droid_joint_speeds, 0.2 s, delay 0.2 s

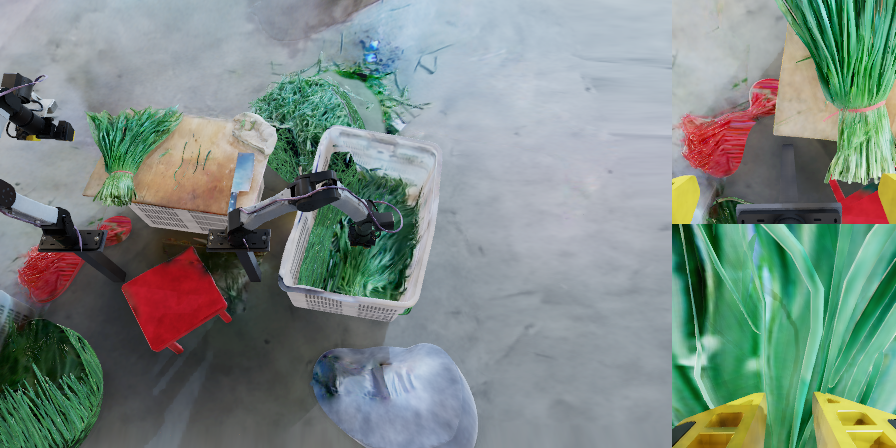R joints -83 148 91 -34 0 -75, 50 -702 -145, 0 1 -100, -15 -99 -1, 23. L joints 0 76 86 -86 0 0, 243 277 252, 24 0 -97, -1 -100 0, 94. Camera -618 -603 1333, 46 0 -89, -1 -100 0

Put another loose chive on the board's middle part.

[0.01, -0.02, 0.02, -0.06, -0.01, 0.01, 0.92, 0.00, 0.00, 0.00, 0.00, 0.00, 0.00, 0.00]
